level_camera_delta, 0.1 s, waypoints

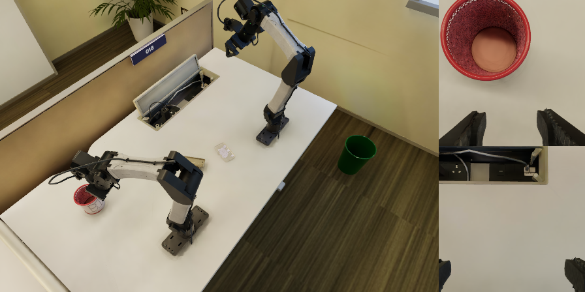R 68 780 1095, -39 88 28, 61 1 79, 81. L -423 949 504, -39 90 17, 39 0 92, 36. Camera 1095, 0 81 59, 100 0 0

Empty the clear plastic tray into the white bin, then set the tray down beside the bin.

R500500500 L541505526505506501501
